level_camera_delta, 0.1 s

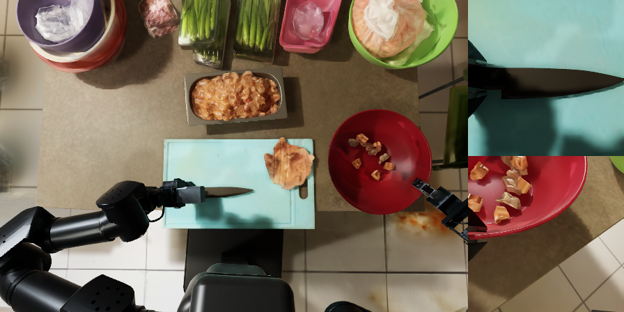R 575 840 -21, -16 85 50, 79 41 -45, 5. L -150 903 -46, 38 93 2, 3 0 -100, 27. Camera 930, -1 100 8, 100 1 0

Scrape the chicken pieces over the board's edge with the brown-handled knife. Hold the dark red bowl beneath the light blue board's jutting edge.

R500500500500500500495 L500500500500500500473
